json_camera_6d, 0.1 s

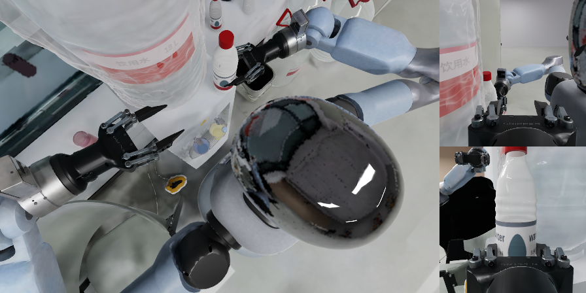R 6 -197 617, -89 46 0, -45 -88 16, 59. L -90 -50 409, 79 -50 36, 58 80 -14, 57. Camera 1467, 0 -18 -98
{"right": {"position": [0.006, -0.197, 0.617], "rotation": [-0.076, -0.141, -0.987, -0.451, -0.878, 0.160], "gripper": 0.059}, "left": {"position": [-0.090, -0.050, 0.409], "rotation": [0.217, -0.319, -0.922, 0.578, 0.804, -0.142], "gripper": 0.057}}

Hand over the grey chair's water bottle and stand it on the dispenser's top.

{"right": {"position": [0.006, -0.197, 0.617], "rotation": [-0.077, -0.141, -0.987, -0.451, -0.878, 0.161], "gripper": 0.025}, "left": {"position": [-0.090, -0.050, 0.409], "rotation": [0.217, -0.321, -0.922, 0.577, 0.804, -0.144], "gripper": 0.058}}
